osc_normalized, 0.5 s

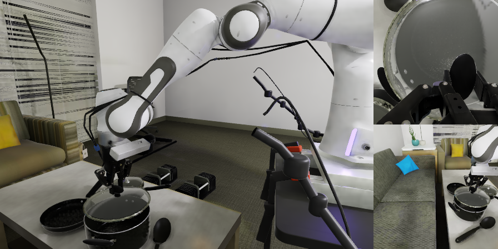R 704 162 194, -1 0 -100, 31 95 -1, 35. Camera 212 778 596, 34 -91 -22, -94 -35 0

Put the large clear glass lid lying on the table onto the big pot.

[-0.007, 0.004, -0.124, 0.000, 0.000, 0.000, 1.00]
